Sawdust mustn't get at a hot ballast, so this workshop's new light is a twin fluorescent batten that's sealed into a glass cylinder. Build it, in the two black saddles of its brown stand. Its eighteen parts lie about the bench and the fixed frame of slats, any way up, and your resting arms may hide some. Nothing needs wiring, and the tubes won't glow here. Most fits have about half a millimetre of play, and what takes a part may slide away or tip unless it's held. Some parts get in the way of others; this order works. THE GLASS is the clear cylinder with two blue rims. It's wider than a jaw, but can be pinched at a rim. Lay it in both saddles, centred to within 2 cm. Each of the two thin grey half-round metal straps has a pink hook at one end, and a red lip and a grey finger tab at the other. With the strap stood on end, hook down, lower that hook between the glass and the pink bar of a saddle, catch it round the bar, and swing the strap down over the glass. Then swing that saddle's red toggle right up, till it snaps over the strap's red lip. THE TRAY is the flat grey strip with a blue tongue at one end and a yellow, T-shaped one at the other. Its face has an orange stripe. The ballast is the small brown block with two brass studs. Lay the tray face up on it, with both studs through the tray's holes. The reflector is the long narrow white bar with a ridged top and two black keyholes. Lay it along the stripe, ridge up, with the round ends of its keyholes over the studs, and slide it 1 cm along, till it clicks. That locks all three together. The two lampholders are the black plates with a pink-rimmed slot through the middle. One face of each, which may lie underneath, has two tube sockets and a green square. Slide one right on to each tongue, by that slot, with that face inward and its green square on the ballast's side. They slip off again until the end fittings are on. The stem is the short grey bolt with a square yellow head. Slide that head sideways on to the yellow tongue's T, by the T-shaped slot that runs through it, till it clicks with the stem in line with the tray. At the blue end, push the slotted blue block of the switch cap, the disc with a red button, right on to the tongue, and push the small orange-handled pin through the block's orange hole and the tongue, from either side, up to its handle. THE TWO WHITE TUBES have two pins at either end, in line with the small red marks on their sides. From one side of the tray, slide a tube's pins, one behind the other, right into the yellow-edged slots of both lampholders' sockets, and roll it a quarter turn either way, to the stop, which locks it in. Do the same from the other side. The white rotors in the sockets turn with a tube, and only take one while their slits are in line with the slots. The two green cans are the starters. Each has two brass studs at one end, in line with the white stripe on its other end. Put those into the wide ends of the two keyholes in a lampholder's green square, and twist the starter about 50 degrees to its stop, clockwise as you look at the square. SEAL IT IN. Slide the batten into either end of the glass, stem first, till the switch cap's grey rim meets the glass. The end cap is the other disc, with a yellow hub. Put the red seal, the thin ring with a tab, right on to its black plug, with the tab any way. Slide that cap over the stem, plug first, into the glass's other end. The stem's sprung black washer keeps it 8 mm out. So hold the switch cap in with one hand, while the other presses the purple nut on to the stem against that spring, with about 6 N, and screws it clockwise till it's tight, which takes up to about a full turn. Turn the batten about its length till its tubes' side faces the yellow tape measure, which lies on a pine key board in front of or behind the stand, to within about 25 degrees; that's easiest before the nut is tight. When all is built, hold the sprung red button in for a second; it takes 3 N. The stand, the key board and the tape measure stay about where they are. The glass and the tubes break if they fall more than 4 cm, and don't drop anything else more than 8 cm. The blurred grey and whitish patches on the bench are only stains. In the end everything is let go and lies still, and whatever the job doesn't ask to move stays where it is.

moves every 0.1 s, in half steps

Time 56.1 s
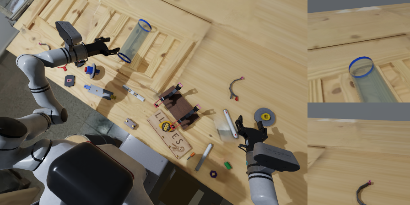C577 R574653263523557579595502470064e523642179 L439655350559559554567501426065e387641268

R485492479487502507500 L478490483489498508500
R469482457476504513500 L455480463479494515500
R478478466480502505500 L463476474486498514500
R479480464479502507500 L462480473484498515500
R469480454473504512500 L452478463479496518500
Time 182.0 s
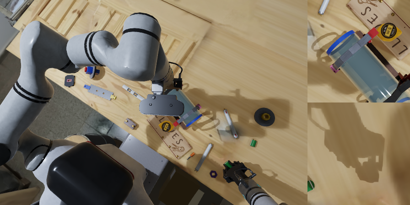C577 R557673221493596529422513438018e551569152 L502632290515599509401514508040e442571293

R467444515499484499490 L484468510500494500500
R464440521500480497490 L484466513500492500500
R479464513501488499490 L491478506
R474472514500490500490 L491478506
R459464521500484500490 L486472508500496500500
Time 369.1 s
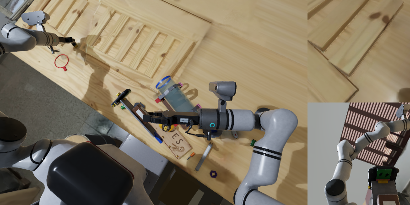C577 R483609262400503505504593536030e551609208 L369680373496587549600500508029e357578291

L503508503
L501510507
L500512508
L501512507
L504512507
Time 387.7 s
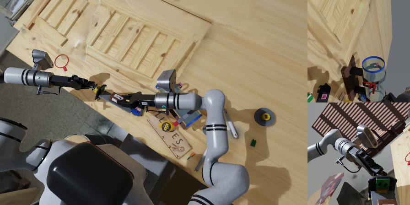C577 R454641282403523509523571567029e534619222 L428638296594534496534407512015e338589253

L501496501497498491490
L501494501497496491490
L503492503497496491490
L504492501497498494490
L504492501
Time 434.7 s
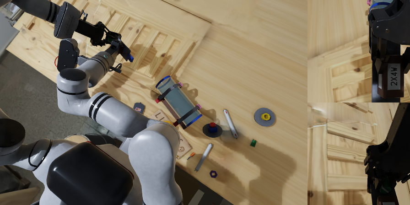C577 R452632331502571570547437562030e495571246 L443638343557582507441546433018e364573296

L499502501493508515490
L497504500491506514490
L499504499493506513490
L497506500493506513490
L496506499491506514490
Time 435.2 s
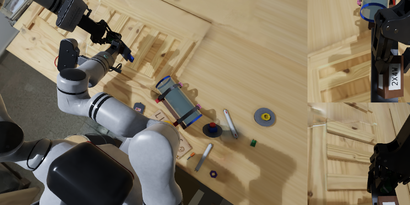C577 R452632331503571570547437562030e495571246 L444638343547588496433533433018e375572303

L500500500500500500490
L500500500500500500490
L494502500
hold
L496504499
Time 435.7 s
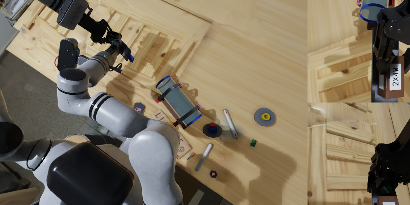C577 R453632331503571570548437562030e495571246 L444637343547588495433532433018e377572304

L496504499
L496502499
L499502493
L500502489
L500500492
L501500493
L501500493
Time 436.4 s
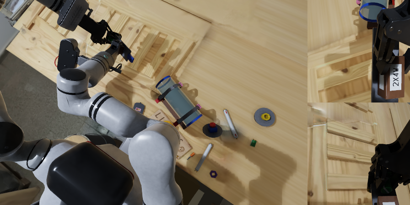C577 R452632331503571570548438562030e495571246 L444638343546589496433532433018e377572303

L501500493
L501500493
L501500493
L501500493
L501500493
L500500494
L500500494
L501500496
L501502499
L500502497499502499514
L500502497500500500511
L500502497499500501508
hold
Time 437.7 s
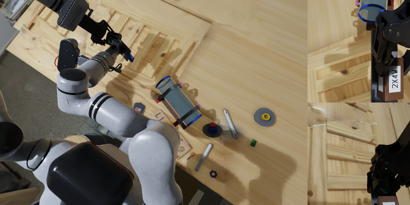C577 R453632331503571570547437562030e495571246 L444637343546589495432532433028e377572303

hold
L497504500
L497504500
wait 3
L487480501
L477458503
L487442498499498490500
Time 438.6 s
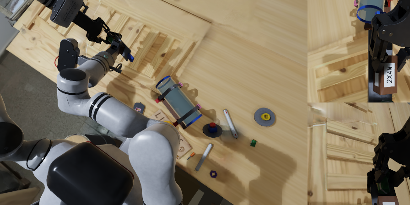C577 R453632331503571570547437562030e495571246 L441634343545589495432530433028e377570303

L500440489496498484500
R524480487501492510490 L509440477490498476516
R548458475501484521490 L521436470489498469516
R574442478501486524490 L523438469488496467510
R575442477501488524490 L523436469488498467500
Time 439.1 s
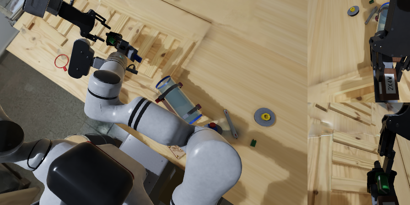C577 R459626326487571569547443567030e515569243 L446618337565575489441540430043e371569300

R571446472500486525490 L524436471486498466500
R571446472500486525490 L524438468486498466500e473526490
R557460481500492520490 L513466482492498480500
R538476488498496513490e543518472 L501496496
R520484489500494508490e526518483
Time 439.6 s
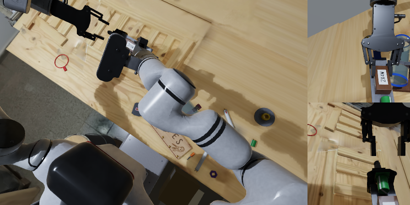C577 R472615320466567566548452573029e539572231 L450607331579559484451545425043e366573298

R517488492499496507490
R516490493
R513488496500498506490
R511490494
R513490496500500506490
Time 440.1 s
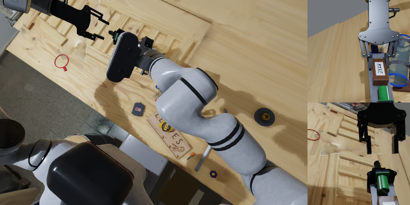C577 R475612318461566565548455575029e542574228 L450607331579559485452545425043e366573298

R510490496501498504490
R509494497
R504496499
R500496500
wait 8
L524498485499502499500
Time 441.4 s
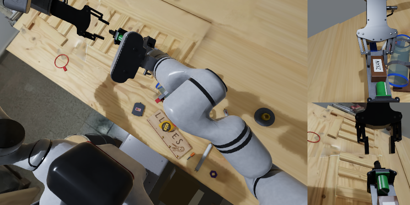C577 R477611318460565565548455575030e544574227 L451607331579559484451545425043e366573298

L548496469496502496500
L554494464494502494500
L550498468496500496500
L543504478499500496500
L534508486
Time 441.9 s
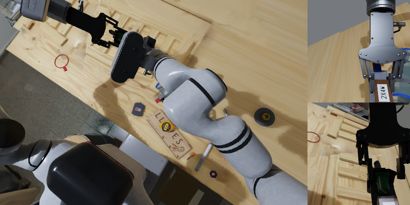C577 R477611318460565565549455575030e544574227 L463606323582555482453545424043e366575298

L527516493
L526518495e513518510
L514512497e510514507
L514510497
L516512499
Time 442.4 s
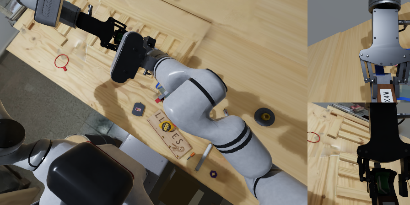C577 R477611318460565565549455575030e544574227 L469609322582555482453545424043e367578299

L516512496
L509506497
L507506499
L508508500
L510510499
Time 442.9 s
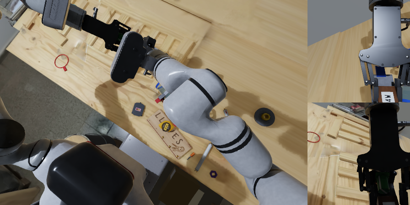C577 R477611318460565565549455575030e544574227 L471611321582555482453545424043e368579300

L511510497
L510508499
L506504500500502500460
L501502501500502500460
L499502501499500501471
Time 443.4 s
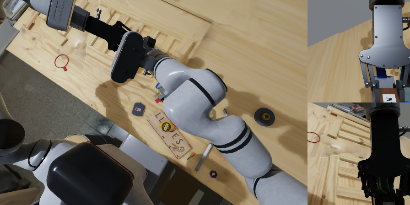C577 R477611318460565565548455575030e544574227 L473612321582554481452545424030e369580301

L499502501499500501472
L499502501500500500472
hold
hold
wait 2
R500500500500500500514
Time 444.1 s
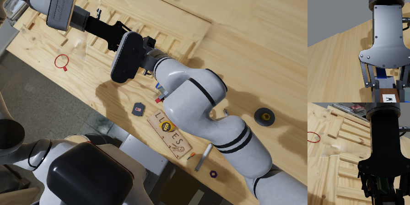C577 R477611318460565565548455575030e544574227 L473612321582554481452545424030e369580301

R500500500500500500510
R500500500500500500507
hold
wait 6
R510484485
R519468468
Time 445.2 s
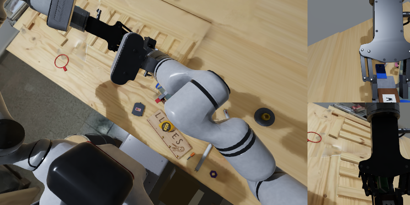C577 R478609315460565565548455575038e544573226 L473612321582555481452545424030e369580301

R519464468494504503526
R514474472487510504526
R499482476479516507516
R490490479474520508500
R485506476474522508500
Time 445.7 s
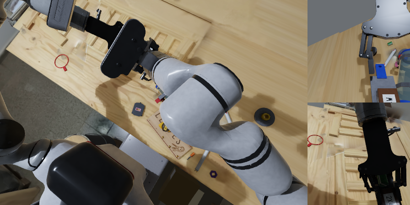C577 R479605308464573558561472574063e542565225 L473612321582555481452545424030e369580301

R483516472476522507500
R482528467474522505500
R478534466474522505500
R478546463474522505500
R476552462476524504500
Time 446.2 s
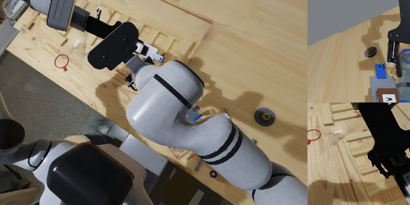C577 R474614300472584547579492561063e537561229 L473612321582555481452545424030e369580301

R475556460477522503500
R475556460480520503500e480516522
R483538474487514501500e487518518
R483540474487514501500
R479552467482520501500
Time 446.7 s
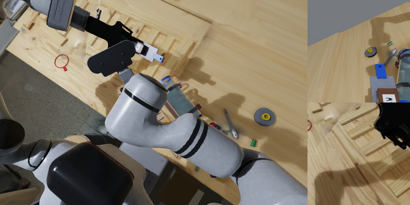C577 R470627291478590538589503545063e532564233 L473612321582555481452545424030e369580301

R482546470486512500500
R482544473487514501500
R480552469483522500500
R480544472486514500500
R480544472487514498500
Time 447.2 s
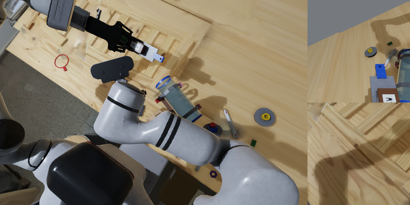C577 R466639284483594529595508528063e527566237 L473612321582555481452545424030e369580301

R482556467484522498500
R482548470487514498500
R483548474487516498500
R480556472484522498500
R482548476487516498500e474532517
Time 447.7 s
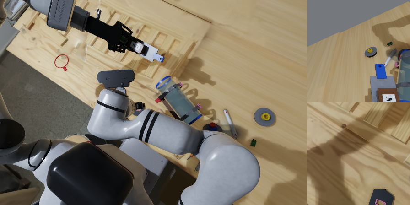C577 R463651277489597520599509510063e521570241 L473612321582555481452545424030e369580301

R483548477489518497500e473536518
R483560472486524497500
R486548474489516497500
R486544480489514497500
R487546484489518497500
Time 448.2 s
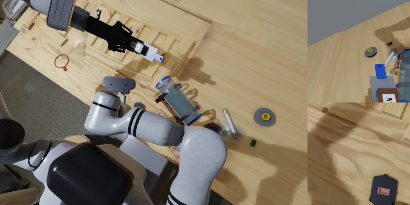C577 R460664272495599510599506489063e513578245 L473612321582555481452545424030e369580301

R487546482489518497500
R489526489493510499500
R492522491494508497500
R494524491494510497500
R496524490494508497500
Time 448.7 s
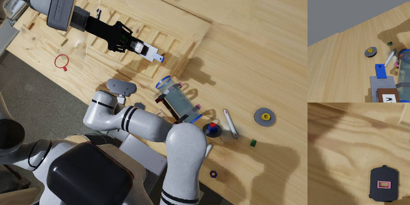C577 R459671269499600504598502478063e508582247 L473612321582555481452545424030e369580301

R496518493496506499500
R494516494496506499500
R496516496496506499500
R496514493497506500500
R496514493497506500500
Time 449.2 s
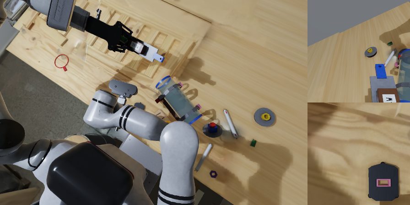C577 R458675268500600502596500473063e506584247 L473612321582555481452545424030e369580301

R496512496
R497506497
hold
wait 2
R505516523499502499500
R511526545
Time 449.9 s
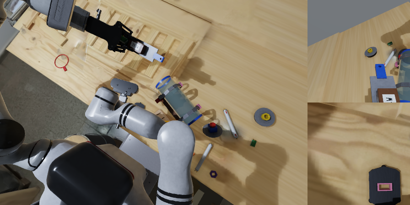C577 R459678271501600501596500471063e504586247 L473612321582555481452545424030e369580301

R508518531
R504518521
R505522526
R505520523
R501520513
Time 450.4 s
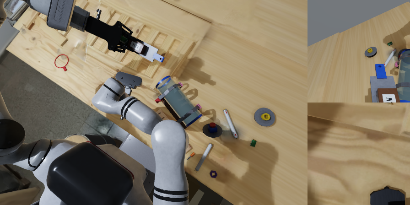C577 R461683278501600501596499471063e501589247 L473612321582555481452545424030e369580301

R501522507
R501520504
R500512503e489498500
R499510501e489494500
R497508503
